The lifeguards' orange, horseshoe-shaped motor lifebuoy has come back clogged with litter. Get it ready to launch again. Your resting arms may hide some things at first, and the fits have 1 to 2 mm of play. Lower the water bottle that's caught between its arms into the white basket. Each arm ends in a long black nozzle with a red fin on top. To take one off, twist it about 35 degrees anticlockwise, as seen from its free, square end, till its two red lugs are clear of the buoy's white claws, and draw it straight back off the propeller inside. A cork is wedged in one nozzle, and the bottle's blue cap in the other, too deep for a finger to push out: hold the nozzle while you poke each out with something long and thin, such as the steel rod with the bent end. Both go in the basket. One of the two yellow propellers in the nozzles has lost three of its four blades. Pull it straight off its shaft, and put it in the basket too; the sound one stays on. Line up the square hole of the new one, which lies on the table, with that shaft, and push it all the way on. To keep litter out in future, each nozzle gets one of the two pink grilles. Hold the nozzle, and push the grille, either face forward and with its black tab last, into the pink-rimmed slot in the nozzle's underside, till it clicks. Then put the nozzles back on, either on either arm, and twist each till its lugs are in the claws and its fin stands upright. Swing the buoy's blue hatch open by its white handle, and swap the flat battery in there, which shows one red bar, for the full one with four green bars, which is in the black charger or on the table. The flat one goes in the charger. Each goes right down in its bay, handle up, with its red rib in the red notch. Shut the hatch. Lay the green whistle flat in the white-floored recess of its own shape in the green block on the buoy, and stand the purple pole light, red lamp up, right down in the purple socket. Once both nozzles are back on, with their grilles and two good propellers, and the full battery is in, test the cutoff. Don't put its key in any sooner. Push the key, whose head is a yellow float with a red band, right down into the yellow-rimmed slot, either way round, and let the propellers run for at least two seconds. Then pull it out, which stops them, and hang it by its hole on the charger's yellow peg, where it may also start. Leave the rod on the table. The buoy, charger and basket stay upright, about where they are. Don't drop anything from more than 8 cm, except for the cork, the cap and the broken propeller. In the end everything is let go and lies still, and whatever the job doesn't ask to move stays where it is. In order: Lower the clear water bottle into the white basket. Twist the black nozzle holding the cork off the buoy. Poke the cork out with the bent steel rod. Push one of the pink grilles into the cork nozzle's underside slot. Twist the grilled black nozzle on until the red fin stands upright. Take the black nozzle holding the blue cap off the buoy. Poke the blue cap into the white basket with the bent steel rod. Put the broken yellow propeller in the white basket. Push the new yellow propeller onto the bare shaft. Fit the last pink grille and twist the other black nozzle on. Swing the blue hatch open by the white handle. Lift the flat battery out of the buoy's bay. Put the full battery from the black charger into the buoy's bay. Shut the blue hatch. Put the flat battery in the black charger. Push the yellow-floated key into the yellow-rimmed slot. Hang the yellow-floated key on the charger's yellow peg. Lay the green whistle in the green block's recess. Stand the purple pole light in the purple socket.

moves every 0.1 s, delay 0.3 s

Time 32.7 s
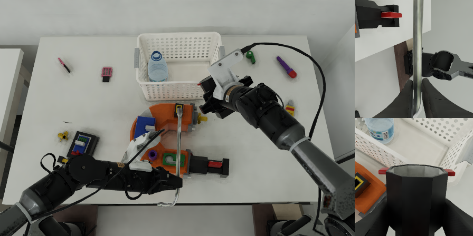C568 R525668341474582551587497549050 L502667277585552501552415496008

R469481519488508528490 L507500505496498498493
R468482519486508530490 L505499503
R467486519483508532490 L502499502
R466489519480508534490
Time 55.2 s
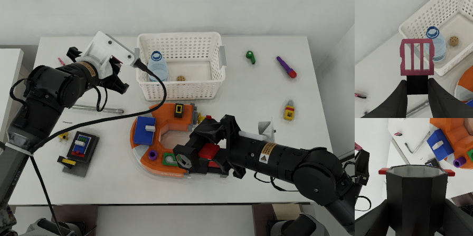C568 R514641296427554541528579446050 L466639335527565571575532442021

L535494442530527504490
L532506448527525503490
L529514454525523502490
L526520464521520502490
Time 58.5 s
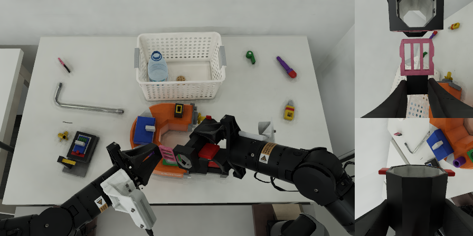C568 R514641295427554541528579446050 L491645291571522567528578444021

hold
hold
L502498499
L504496499
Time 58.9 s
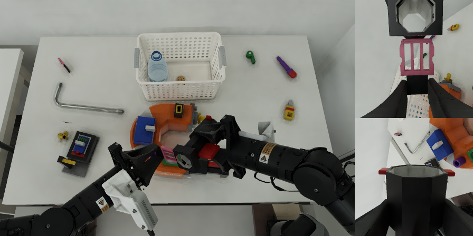C568 R514641295427554541528579446050 L491645291571522567528578444021

L504496499
L504497498
L505498497
L505498498
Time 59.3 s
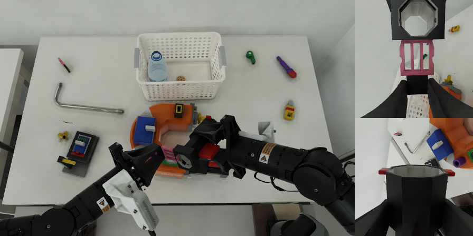C568 R514641295427554541528579446050 L492643290571522567529578444021

L505497498
L506497498
L505497498
L505497498
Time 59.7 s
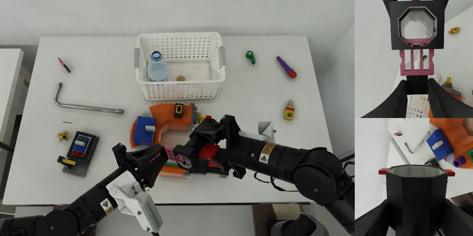C568 R514641296427554541528579446050 L494643290571522567528578444021

L505497497
L505498498
L505497498
L507495497
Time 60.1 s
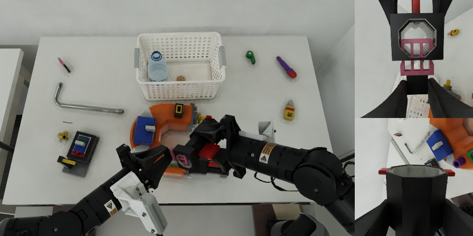C568 R514641296427554542528579446050 L496642289571522567528578444021

L507494497
L507494496
L508493495
L507494496
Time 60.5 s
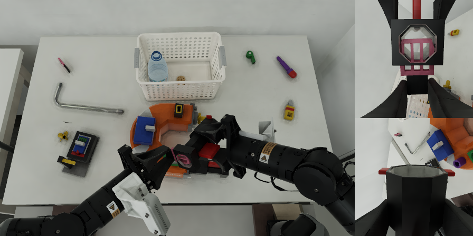C568 R514641296427554542528579446050 L497641288570523568529577443021

R499501499 L509492495
R498501498 L511491494501503499490
R498501497 L512490494501503499490
R498501497 L500500500500500500490
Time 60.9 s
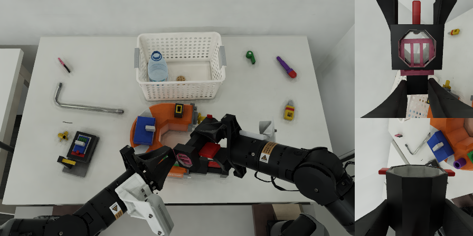C568 R514641296428554542528579446050 L497640288569524569530577443021

R497501497 L500500500
R497502496
R497502496 L503501498
R497502497 L505500498501503500490
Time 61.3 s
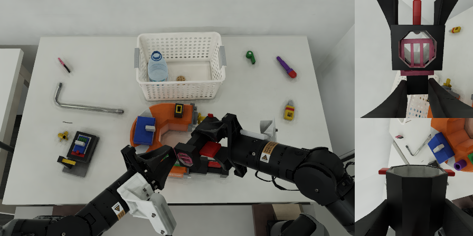C568 R514641296428554543528580446050 L497640289567525570530577444021

R497502497 L507500498502505500490
R497501497 L509499497502505500490
R497502496 L510497496502505500490
R497502496 L510497496502504501490
R497502497 L510495496502504500490
R498502497 L510494496502503500490
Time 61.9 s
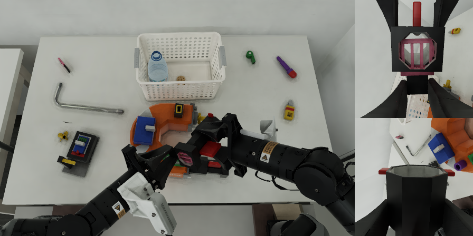C568 R514640296428554543528580446050 L498640288569524569530577443021

R498502498 L509494496502503500490
R498502498 L511493495502503500490
R498502497 L513492494502504500490
R498502496 L500500500500500500490
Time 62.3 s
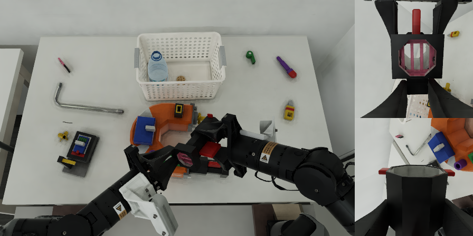C568 R514640296428554543527580446050 L499639288569524568529577444021

R497502496 L500500500
R497502496
R497502496 L503501498
R497502496 L501503499
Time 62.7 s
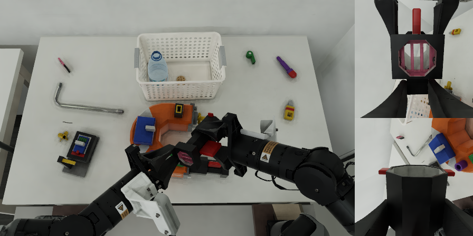C568 R515640297428554544527580446050 L499639289568525569529578444021

R497502496 L499505500
R497502496 L500505500500501501522
R497502496 L500505500501501501522
R499501498 L500503500501502501514
R503501503 L499503500
R503501504 L500502499
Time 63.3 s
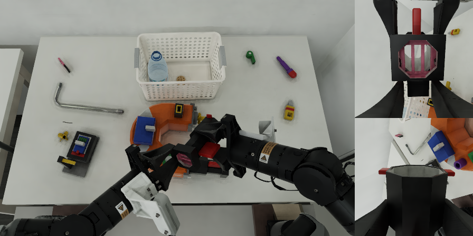C568 R513641295426554541528579446050 L499640289568525569529577444040

R503501503 L500502499
R503501503
R503501503 L494501499
R502501503 L488501498
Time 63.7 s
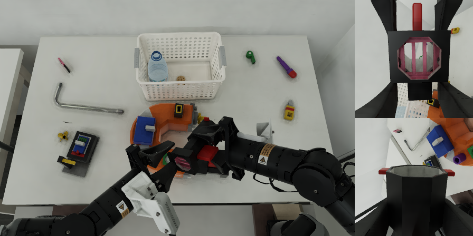C568 R513641294426554540528579446050 L499641289568526569528577443041

R501501502 L476504497
L468506495499499500500
L466513500489493498500
L467518506479487496500
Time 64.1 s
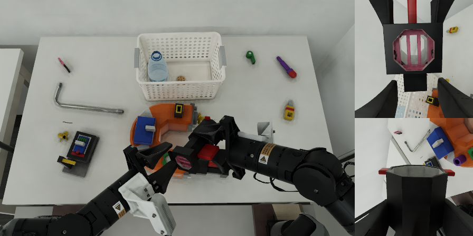C568 R513641295427554541528579446050 L495642288569525568527578444041

R502502502502498497490 L469523510471483494500
R503504503504495495490 L471524511468481493500
R506511507507488489490 L473522511466480491500
R507515508510482484490 L475520509466481490500
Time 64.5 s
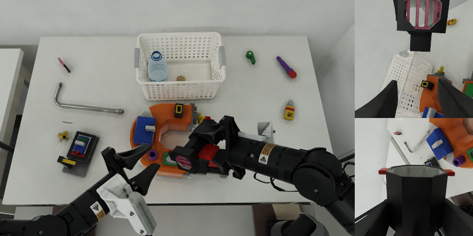C568 R514641295427554541529579446050 L485646288563534570536567435041

R509518510513476479490 L480518506468484490500
R510518511515473477490 L485515504471487490500
R511520512516470476490 L491511503475489489500
R512523512515469475490 L495508503478491488500
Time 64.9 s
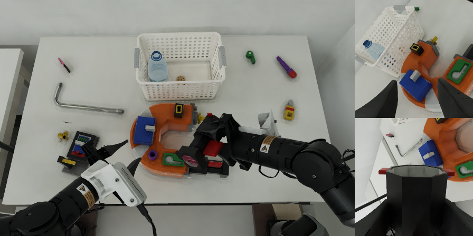C568 R517647300431563537549577460050 L472655293546556569561536430041

R512525511515468475490 L500504503481493488500
R514526511515469474490 L503502504484494489500
R515527511515469473490 L506499503489496490500
R516528512515469473490 L509498503492498491500
